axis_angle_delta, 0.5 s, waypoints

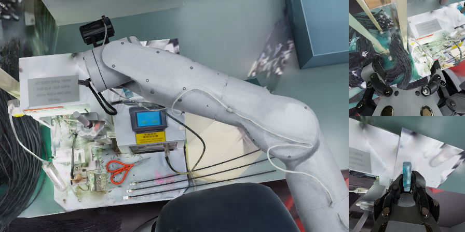R 485 115 307, 20 5 -98, 23 -97 -1, 20. L 354 454 360, 76 -31 -57, -37 -93 1, 121. Camera 186 39 1286, 19 -3 -98, -16 -99 0

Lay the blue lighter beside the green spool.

right position: -0.8 -6.6 2.7; rotation: 0.31 0.08 0.95 1.7; gripper: 0.0
